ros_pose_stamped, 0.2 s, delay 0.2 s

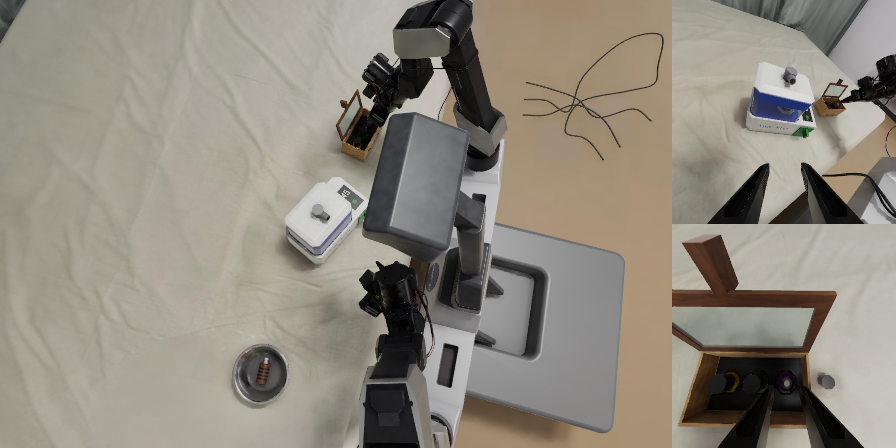R 265 -413 87, 35 -8 -93, -20 -98 0, 23. L 165 42 214, 38 -54 -75, -43 -82 37, 30. Camera 207 206 1051, 7 -28 -96, -97 -26 0
right_pose: {position: {x: 0.2650, y: -0.4131, z: 0.0874}, orientation: {x: 0.978, y: -0.099, z: 0.183, w: 0.020}}
right_gripper: {position: 0.0234}
left_pose: {position: {x: 0.1652, y: 0.0422, z: 0.2137}, orientation: {x: 0.921, y: -0.166, z: 0.251, w: 0.248}}
left_gripper: {position: 0.0298}

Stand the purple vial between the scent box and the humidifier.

right_pose: {position: {x: 0.2742, y: -0.4152, z: 0.0574}, orientation: {x: 0.978, y: -0.104, z: 0.178, w: 0.019}}
right_gripper: {position: 0.0226}
left_gripper: {position: 0.0297}
